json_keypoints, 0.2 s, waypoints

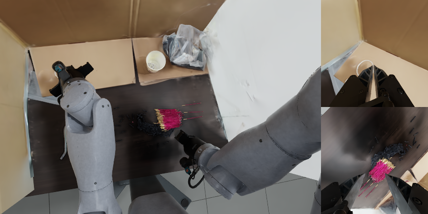R 216 -141 75, 38 17 -91, 61 70 38, 49. L 483 237 86, 61 37 -69, 58 -81 7, 2. Camera 271 68 713, 9 -22 -97, -10 -97 21
{"right": {"points": [170.6, -160.5, 184.5, 194.6, -164.7, 62.1, 236.6, -116.6, 88.1]}, "left": {"points": [408.8, 192.4, 169.0, 488.9, 228.3, 86.4, 476.1, 246.4, 84.9]}}

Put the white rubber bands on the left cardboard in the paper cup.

{"right": {"points": [170.7, -160.8, 184.5, 194.5, -165.3, 61.9, 237.0, -116.5, 88.3]}, "left": {"points": [410.3, 186.4, 171.5, 490.0, 223.1, 89.0, 478.6, 239.5, 87.7]}}
